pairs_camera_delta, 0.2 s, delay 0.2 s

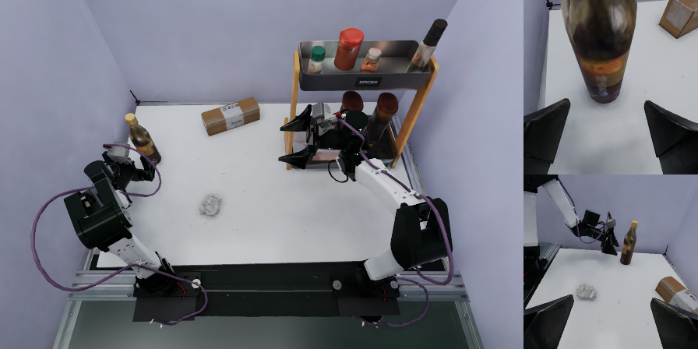R 60 -90 813, -100 -7 -1, 6 -91 41, 94. L -431 -50 1028, 16 -73 67, 99 13 -10, 95. Camera 949, 0 -51 -86

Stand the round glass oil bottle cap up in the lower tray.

R: position x=-3 y=+17 z=+20 rotation rx=-7.1 ry=+1.1 rz=-3.3 grip=+1 | L: position x=-1 y=-4 z=-2 rotation rx=+1.8 ry=+0.6 rz=+1.4 grip=+1
